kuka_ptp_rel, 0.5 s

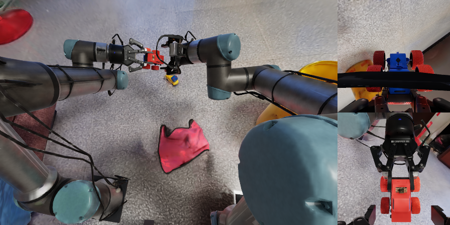R joints 101 -72 112 -172 -48 101, 568 119 359, 36 75 -55, 83 1 56, 85. L joints 88 -65 115 -180 -157 85, 569 174 353, 21 -93 -30, 83 1 56, 38. Camera 73 -2 876, 42 11 -90, 12 -99 -6

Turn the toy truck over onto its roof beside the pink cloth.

R: PTP_REL {A1 -4.23, A2 -9.37, A3 0.16, A4 12.69, A5 2.59, A6 -4.83}
R: GRIP(87.3)
L: GRIP(0.2)
